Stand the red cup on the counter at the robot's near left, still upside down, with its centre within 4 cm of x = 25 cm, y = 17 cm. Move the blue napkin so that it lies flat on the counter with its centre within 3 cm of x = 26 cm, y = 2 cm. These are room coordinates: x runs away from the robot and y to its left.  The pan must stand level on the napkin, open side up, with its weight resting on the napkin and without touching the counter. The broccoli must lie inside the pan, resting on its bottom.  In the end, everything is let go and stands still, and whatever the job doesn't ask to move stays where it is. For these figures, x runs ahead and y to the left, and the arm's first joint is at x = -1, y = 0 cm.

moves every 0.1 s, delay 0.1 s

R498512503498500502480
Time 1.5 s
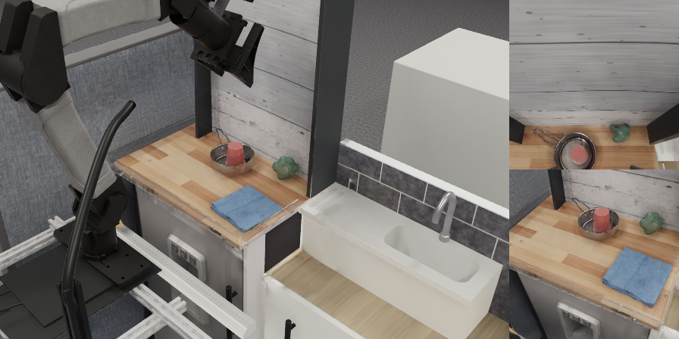C534 R489625519551564557575499434073

R496524506497499503480
R494545510494499506492
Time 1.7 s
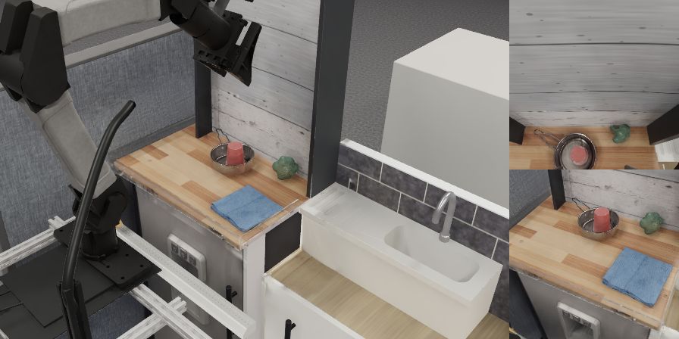C534 R490624521552562559575499434045

R491570512490499510509
R490587512487500513500
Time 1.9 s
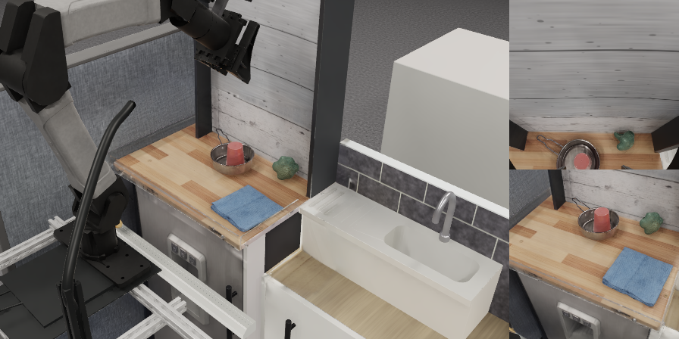C534 R489629524550563560576500435055

R489591511486500514500
R491577506489501511500
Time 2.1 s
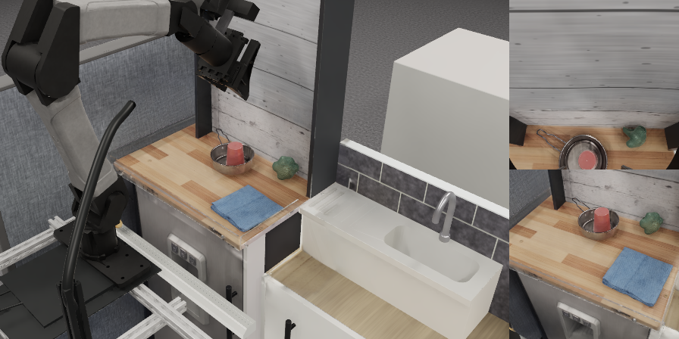C534 R488642527546569557577501436055

R494565502492501507500
R496551498494502505500
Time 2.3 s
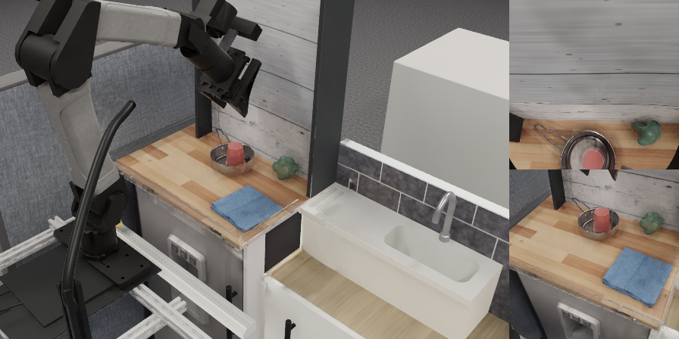C534 R488651530545570556577502436055

R496545496494501504500
R495539495494501504500
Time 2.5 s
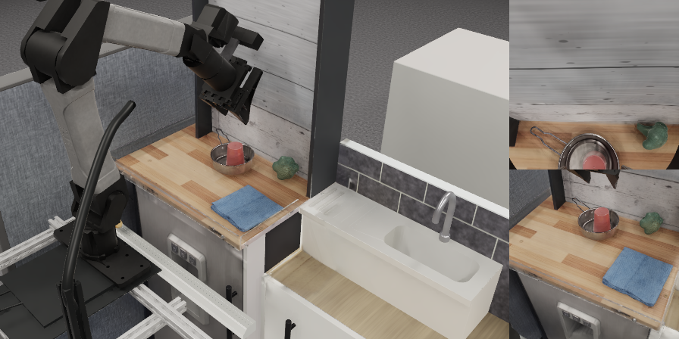C534 R489653531545570556576502436055

R494534494494501504500
R493529493494501504500
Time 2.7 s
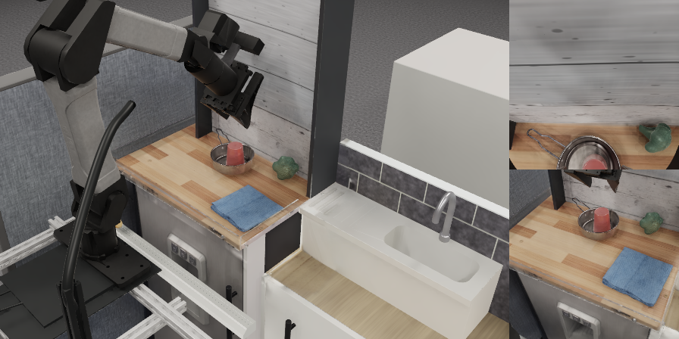C534 R489655531545570556576502436055

R493527492494500504500
R493525491494500504500
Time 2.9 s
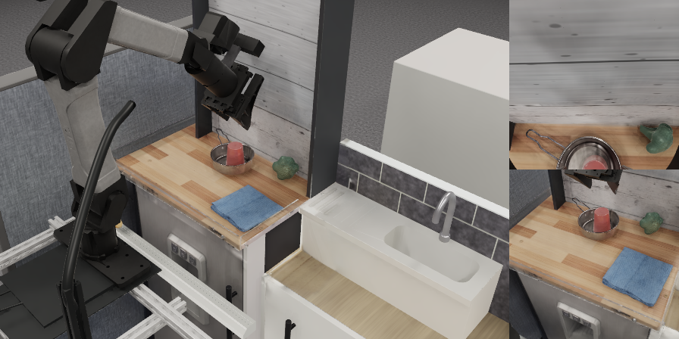C534 R489655531545569556576502435055

R492526491494500504500
R492526491494500504500
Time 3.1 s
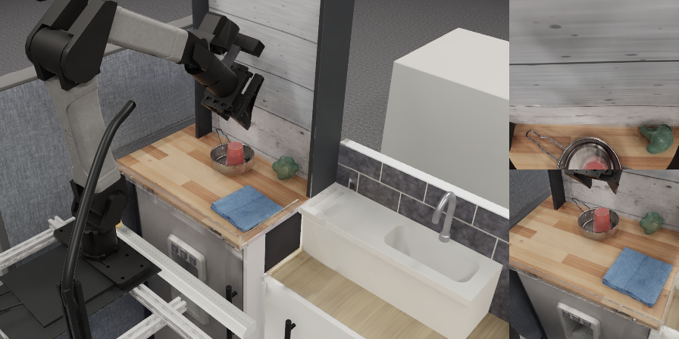C534 R489656531545569556576502435055

R492525491494500505500
R494520492494500504500
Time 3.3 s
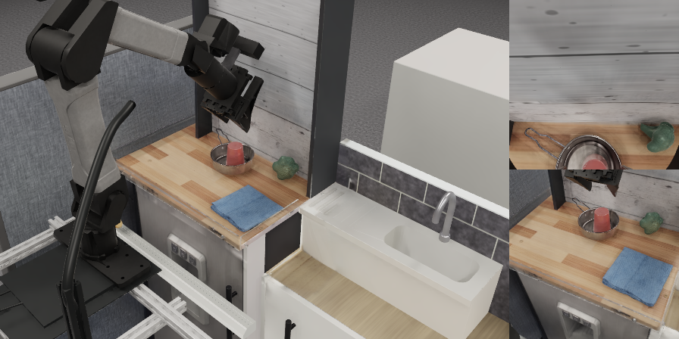C534 R489659530544572554576502435055

R496511496497500502500
R498505497
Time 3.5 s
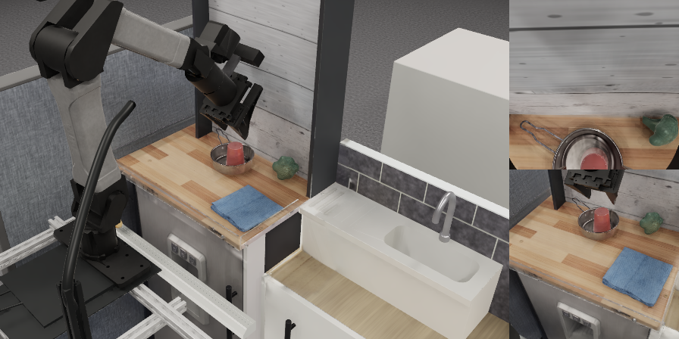C534 R488661530543573553576502435055

R499503498
hold
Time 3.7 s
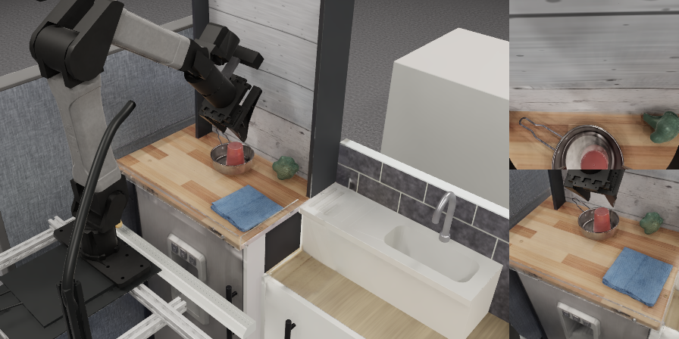C534 R488662529543574552576502435055

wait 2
R500511498499500501500
R499523497
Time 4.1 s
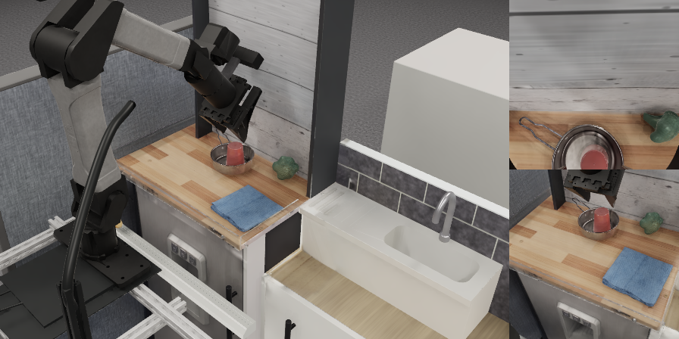C534 R488663529543574552576502435055

R500529498
R501528499
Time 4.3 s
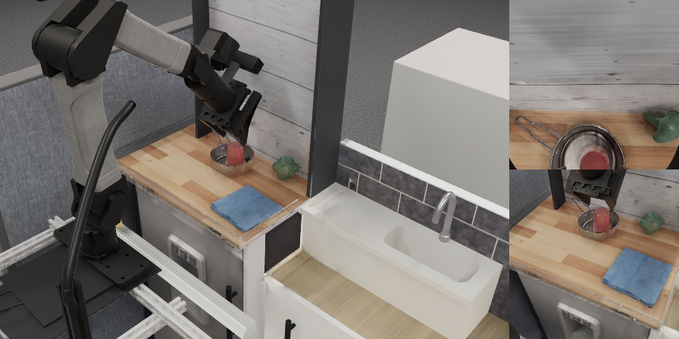C534 R487668529542574552576502435055

R503519502
R504514503
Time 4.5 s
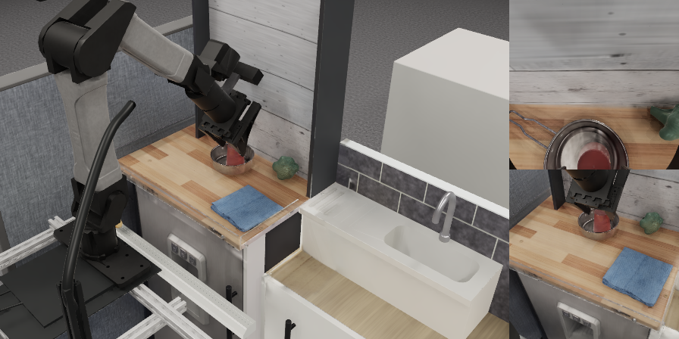C534 R487672529542575551576502435055

R503508503501500499493
R503506503501500499493
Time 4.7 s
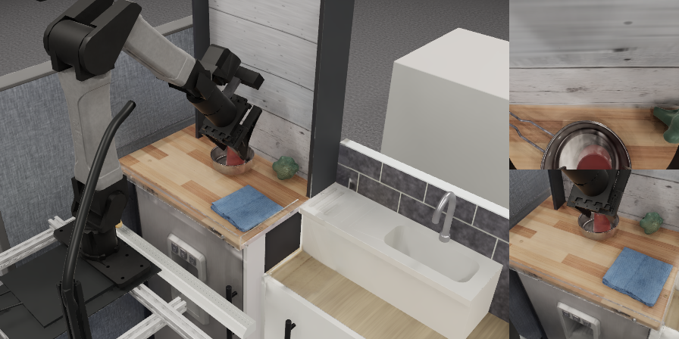C534 R488674529542575551576502435049

R503503502501501499469
R503501501501501499472
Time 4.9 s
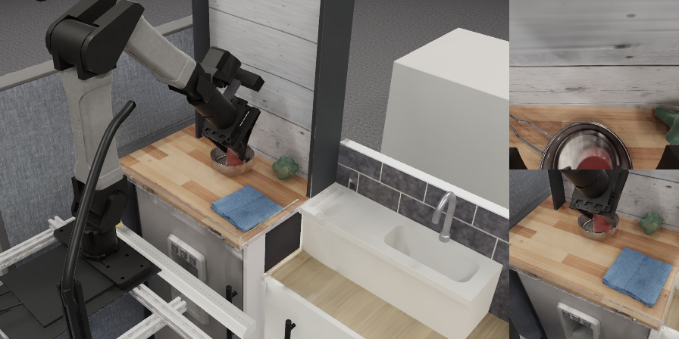C534 R488674530542575552576502435036

R502500500501500499483
R501500500501500500485
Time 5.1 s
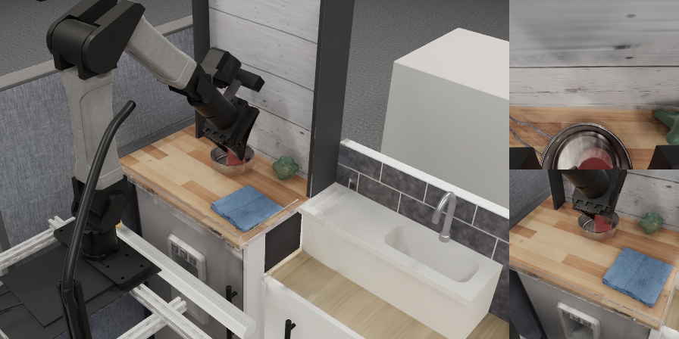C534 R488674530543574552576502435034

R507487507504500497485
R512474514507500495485
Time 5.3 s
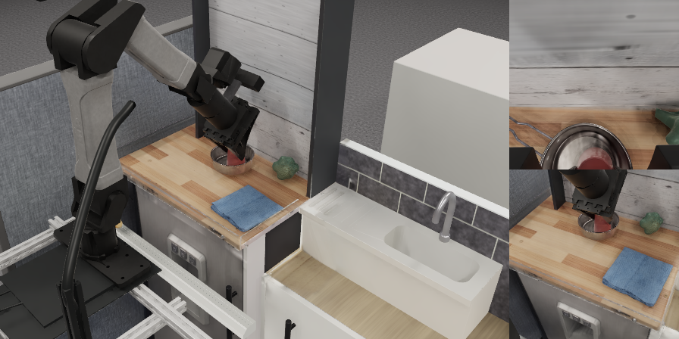C534 R488674530543574552576502435034

R511459515508500494490
R510445516508499494490
R491442510506499496490
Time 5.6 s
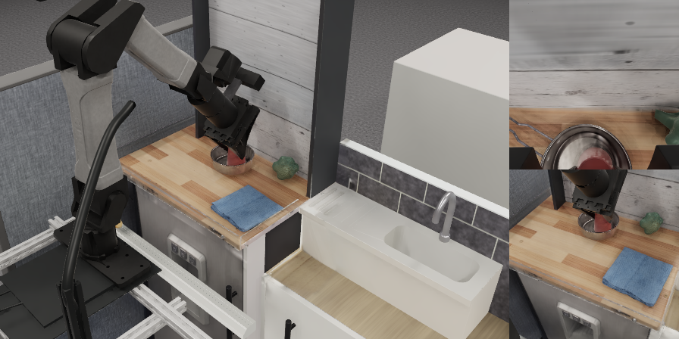C534 R488672530542575551576501435034

R472445505505498497490
R447463506504498498490
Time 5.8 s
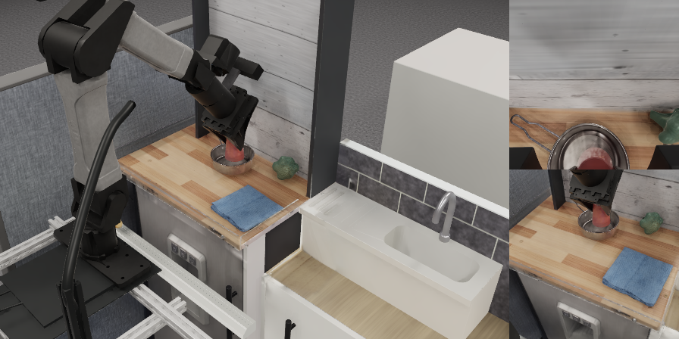C534 R483665529541576551577501437034

R435478509505499498490
R428491506505501499490
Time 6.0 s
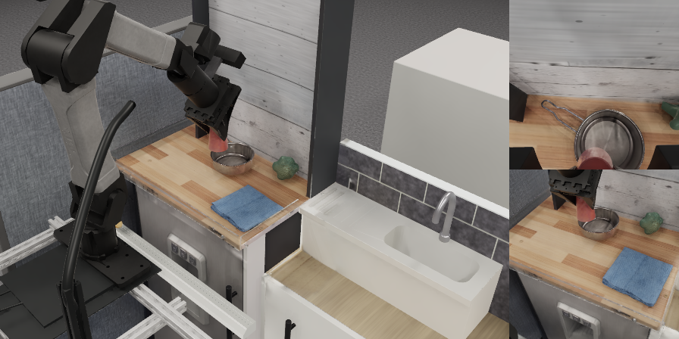C534 R472661532540574555581501441034

R428499499503504500490
R439502497502508500490
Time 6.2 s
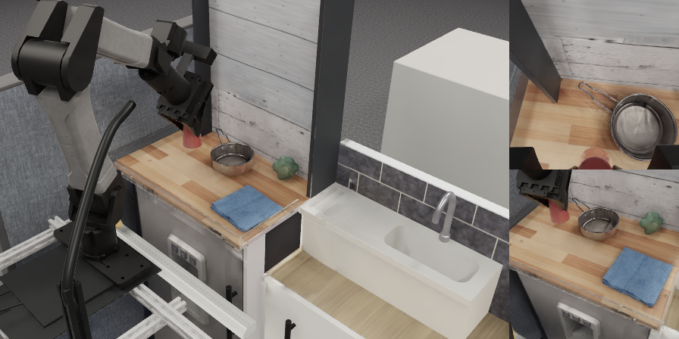C534 R458663531537575555583500444034

R448504498502510499490
R470510499502512499490
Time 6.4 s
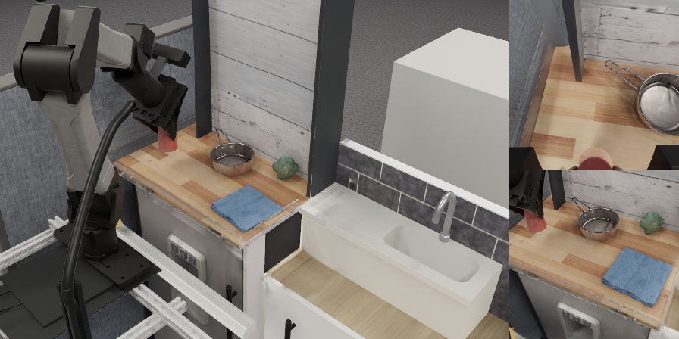C534 R445665531538576553582499443034

R486517501503512499490
R500520502502510499490
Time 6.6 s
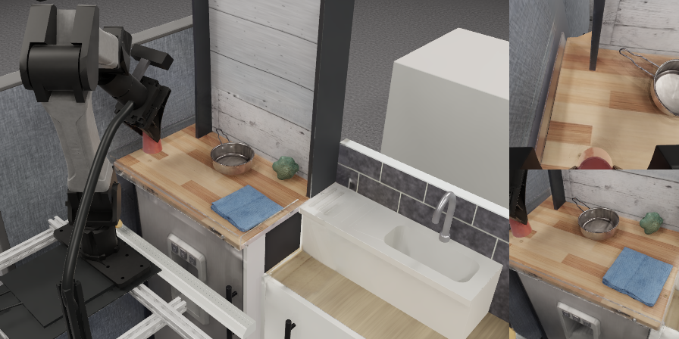C534 R443667531540575552580499440034

R504518503502507499490
R503510505503504500490
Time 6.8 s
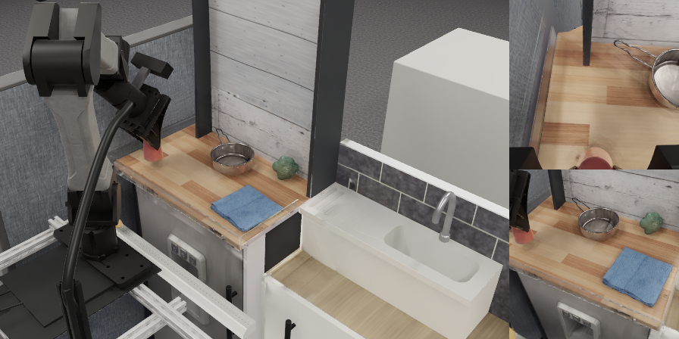C534 R443671531543575551577499436034

R501506505503502500490
R501502504
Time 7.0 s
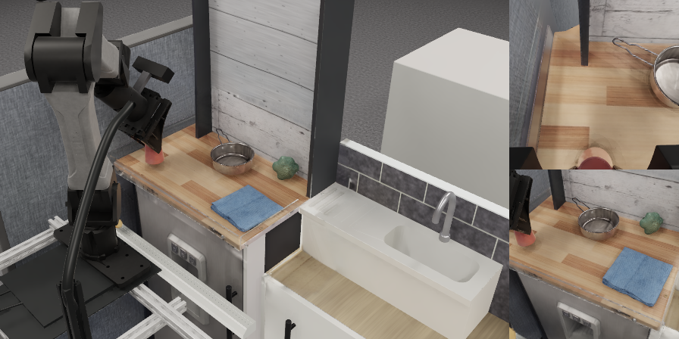C534 R444672532543574551577500436034

R501500503
R501499502
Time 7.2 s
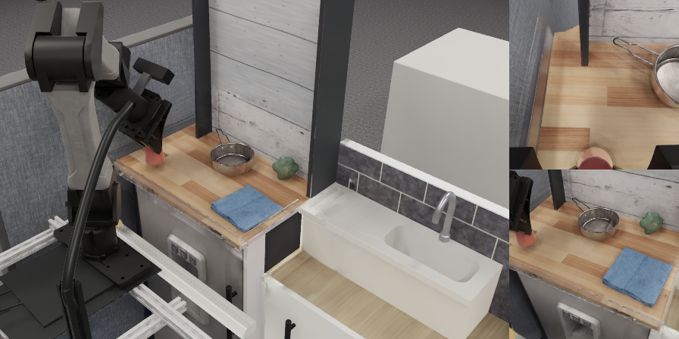C534 R444673532544574551576500436034

R501499502
R501499502
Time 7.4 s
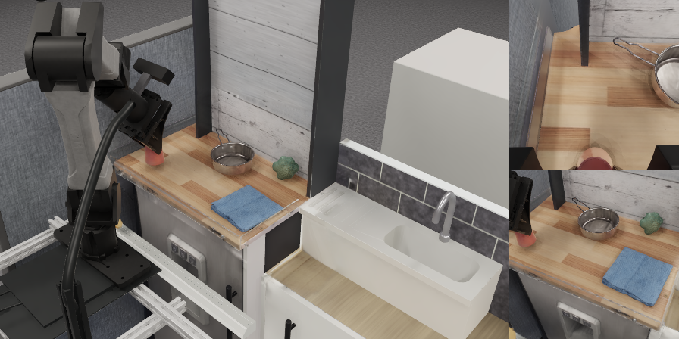C534 R444673532544574552576500435034

hold
hold
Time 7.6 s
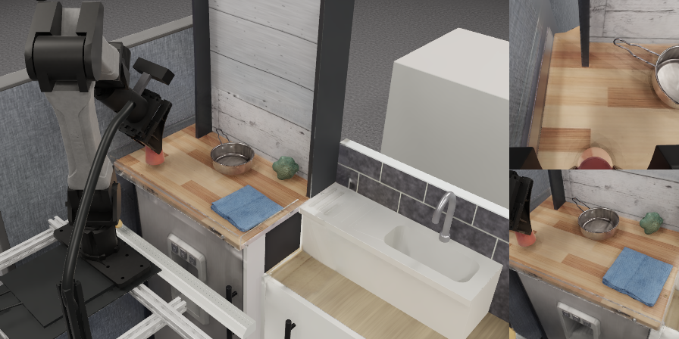C534 R444673532544574552576500435034

hold
R500502501
R500505501
